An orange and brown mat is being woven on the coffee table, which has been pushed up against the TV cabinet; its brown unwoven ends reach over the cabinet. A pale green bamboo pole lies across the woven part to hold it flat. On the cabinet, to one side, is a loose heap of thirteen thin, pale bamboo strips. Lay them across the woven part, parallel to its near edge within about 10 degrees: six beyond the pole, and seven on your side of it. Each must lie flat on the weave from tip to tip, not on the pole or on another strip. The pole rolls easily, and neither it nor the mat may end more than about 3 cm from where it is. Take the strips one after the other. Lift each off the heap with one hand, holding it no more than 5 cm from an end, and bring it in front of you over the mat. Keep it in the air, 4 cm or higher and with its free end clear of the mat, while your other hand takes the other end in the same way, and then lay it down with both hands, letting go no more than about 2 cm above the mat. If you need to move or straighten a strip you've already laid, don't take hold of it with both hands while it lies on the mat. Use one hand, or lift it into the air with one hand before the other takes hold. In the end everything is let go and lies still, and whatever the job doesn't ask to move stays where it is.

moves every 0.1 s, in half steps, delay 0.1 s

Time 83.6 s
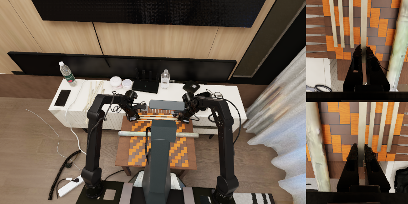C555 R543743386461592501503500600007 L478742386538593501502500400007

R498560500 L498560504
R498562496 L498558498
R498556494 L498552496
R498540496 L498534498
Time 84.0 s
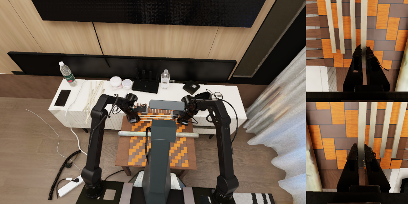C555 R543751387462592502504500600007 L478751388538592501501501400007

R498526496 L500524498
R498514496 L500512498
R498506498 L500504498
hold
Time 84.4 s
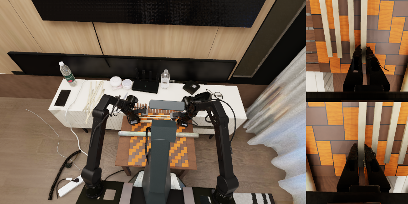C555 R543757386462593501504501600007 L478756387538592501501500400007

hold
hold
hold
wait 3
R500496500500500500514 L500496500502500500540
